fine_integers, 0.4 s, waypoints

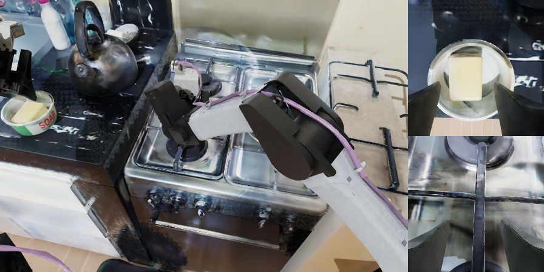R 491 69 -33, 91 -11 -39, -11 -99 2, 63. L 424 469 89, 56 -9 -83, -15 -99 0, 65. Camera -80 8 548, 64 3 -77, 3 -100 -1
49106,6922,-3311,25556,-1205,16813,6301,42353,46944,8851,29506,-2143,9088,6470

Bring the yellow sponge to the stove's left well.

50349,5560,-1511,24763,-2120,17427,4987,42853,46959,6851,29552,-2244,9141,6530
